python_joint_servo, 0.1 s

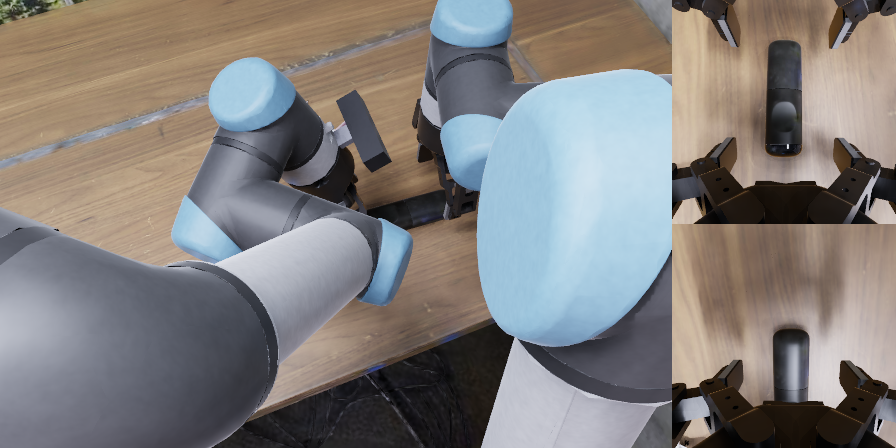R joints -201 -80 126 -136 -90 75, 464 -285 58, 0 0 -100, -100 10 0, 85. L joints -227 -60 108 -155 -108 45, 473 -182 52, -5 -42 -91, -100 9 1, 85. Camera 2 58 879, 48 -21 -85, -40 -92 0
right.servo_j([-3.508, -1.397, 2.202, -2.377, -1.570, 1.301])
right.gripper.move(0.085)
left.servo_j([-3.968, -1.052, 1.887, -2.703, -1.892, 0.782])
left.gripper.move(0.085)

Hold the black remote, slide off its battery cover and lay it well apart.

right.servo_j([-3.508, -1.382, 2.210, -2.400, -1.570, 1.301])
left.servo_j([-3.973, -1.036, 1.884, -2.722, -1.889, 0.778])
